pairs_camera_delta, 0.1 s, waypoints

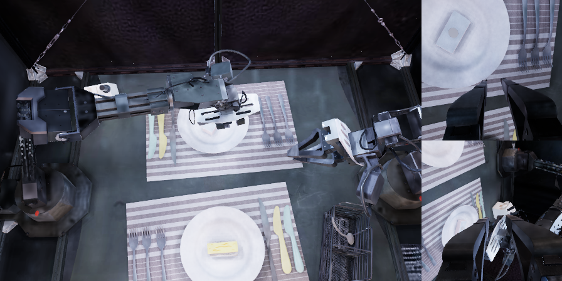R 165 29 672, -83 26 49, -56 -34 -76, 20. L 56 -46 905, 18 18 97, 97 -17 -15, 17. Camera 933, -2 -43 -90

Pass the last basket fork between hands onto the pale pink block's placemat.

done
